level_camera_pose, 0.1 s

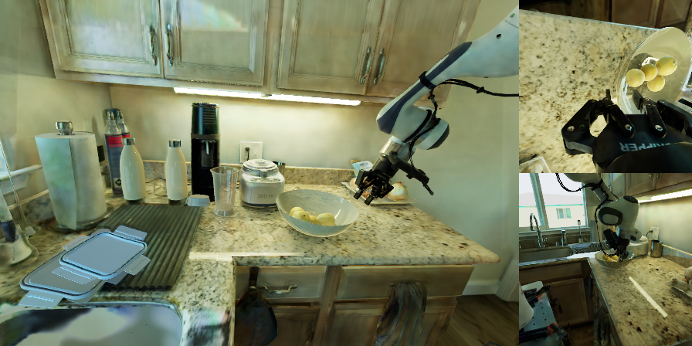R 396 293 685, -41 91 -2, -91 -41 -6, 42. Camera 427, 2 31 95, 100 -7 0
R599573421459591498409459494042

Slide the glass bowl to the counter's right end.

R597575423457590499410457498042
